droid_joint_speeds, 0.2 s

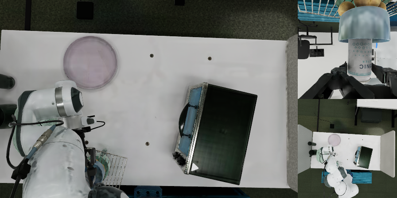R joints 28 50 2 -93 22 57 16, 202 250 233, -98 -21 -5, 21 -98 2, 57. Camera 504 28 935, 4 -2 -100, 2 -100 3

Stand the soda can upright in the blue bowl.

[0.01, 0.08, 0.00, 0.05, -0.02, 0.02, -0.01, 0.78]
